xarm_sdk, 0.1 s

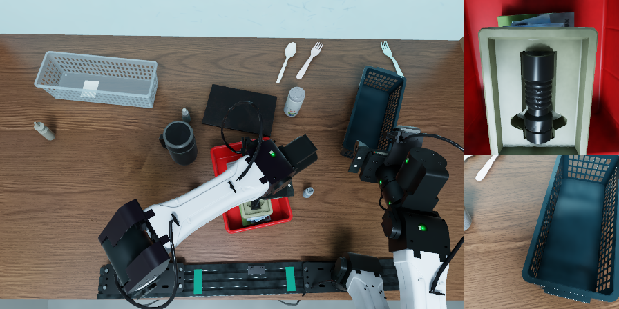R 270 -296 234, 82 -13 -55, -16 -99 0, 92. L 198 -30 150, 11 0 -99, 14 -99 2, 92. Camera 4 45 891, 36 -2 -93, -1 -100 2
right.set_servo_cartesian([269.8, -296.5, 233.5, -179.5, -56.7, -9.8])
right.set_gripper_position(846)
left.set_servo_cartesian([197.8, -29.9, 150.1, 178.9, -6.4, 8.4])
left.set_gripper_position(847)

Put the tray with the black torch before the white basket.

right.set_servo_cartesian([269.8, -296.5, 233.7, -179.5, -56.7, -9.8])
right.set_gripper_position(849)
left.set_servo_cartesian([195.4, -25.3, 104.7, 181.0, -5.3, 8.2])
